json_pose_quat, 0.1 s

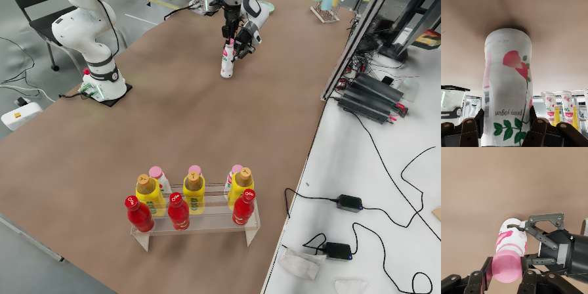R 441 -102 213, 2 -1 -100, 7 100 -1, 39. L 440 -100 107, -17 -89 -42, 98 -18 -1, 55. Camera 855 -1139 868, -21 54 -82, 89 44 6
{"right": {"position": [0.441, -0.102, 0.213], "rotation": [0.009, 0.034, 0.999, -0.005], "gripper": 0.039}, "left": {"position": [0.440, -0.100, 0.107], "rotation": [0.341, 0.647, 0.540, -0.417], "gripper": 0.055}}

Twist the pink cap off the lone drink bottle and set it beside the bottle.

{"right": {"position": [0.442, -0.099, 0.220], "rotation": [-0.002, 0.021, 1.000, -0.001], "gripper": 0.000}, "left": {"gripper": 0.015}}
